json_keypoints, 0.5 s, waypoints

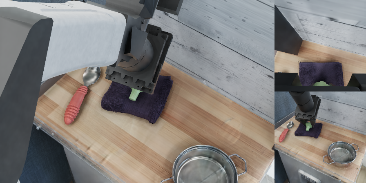R 336 93 32, 54 15 -83, 26 -97 0, 30. Camera 9 -160 588, 46 36 -81, 62 -79 0
{"arm": {"points": [271.2, 75.3, 131.8, 329.1, 117.0, 32.1, 342.0, 68.5, 32.0]}}

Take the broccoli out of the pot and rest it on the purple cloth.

{"arm": {"points": [273.3, 75.7, 132.4, 328.4, 128.0, 32.7, 346.9, 57.8, 32.5]}}
